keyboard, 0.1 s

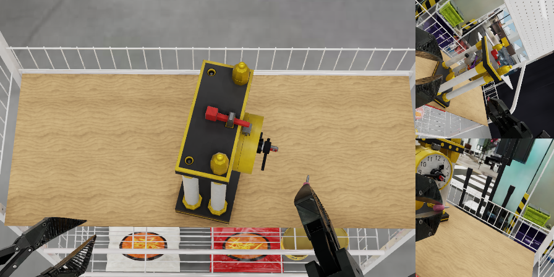R 140 887 252, -19 35 92, 45 86 -23, 8. L -162 838 186, 76 20 62, 50 43 -75, 21. Camera 1025, 0 94 35, 100 0 0

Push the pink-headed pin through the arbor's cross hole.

R> a8 r3 s1 j4 x6
